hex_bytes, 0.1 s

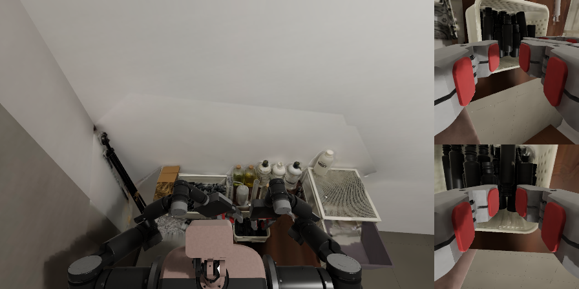R 201 1123 448, -4 100 0, 100 4 1, 29. L 79 1052 452, 56 83 1, 83 -56 -2, 34. Camera 1223, -2 73 69, 100 2 0

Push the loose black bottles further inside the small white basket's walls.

8047FB8107FB8177F8AFF8008008008008008009E2
